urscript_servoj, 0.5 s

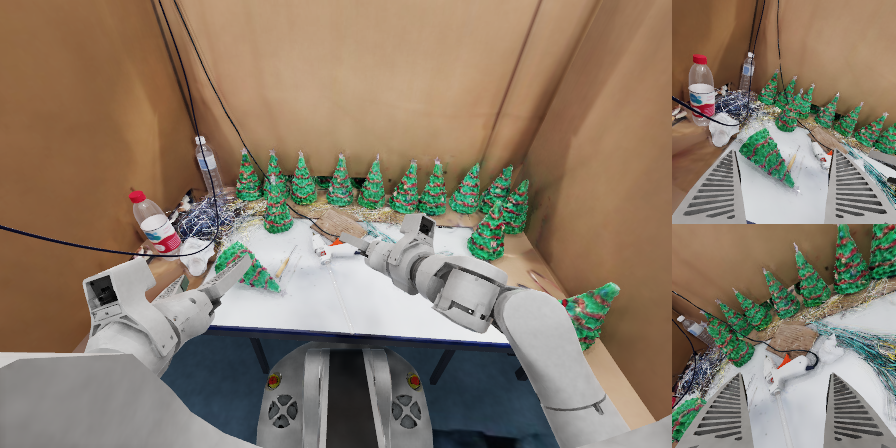R joints -102 -14 -12 -139 68 -44 -45, 255 -39 127, 79 32 -52, 0 -85 -52, 109. L joints 164 31 -16 -163 -49 5 28, 105 253 208, 92 -2 -39, 12 -94 31, 119. Base. Camera -229 28 595, 77 0 -63, 0 -100 0
servoj([-1.7826, -0.2503, -0.2076, -2.4235, 1.1789, -0.7635, -0.7860]) # right
rq_move(22) # right
servoj([2.8592, 0.5453, -0.2871, -2.8485, -0.8634, 0.0927, 0.4907]) # left
rq_move(1) # left
set_base([0.000, 0.000, 0.0000])

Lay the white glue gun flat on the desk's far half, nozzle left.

servoj([-1.4681, -0.2039, -0.3633, -2.2101, 1.1088, -1.0214, -0.8557]) # right
rq_move(34) # right
rq_move(2) # left
set_base([0.000, 0.000, -0.0005])
